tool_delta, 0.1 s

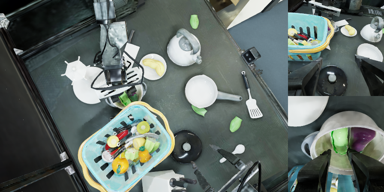R -69 717 117, 3 97 -24, 88 9 47, 27. L 162 586 -63, -60 34 72, 73 -12 67, 59. Camera 759, 0 99 17, 100 0 0

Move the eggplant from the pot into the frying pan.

R499503500508501495501 L500500500500500500500
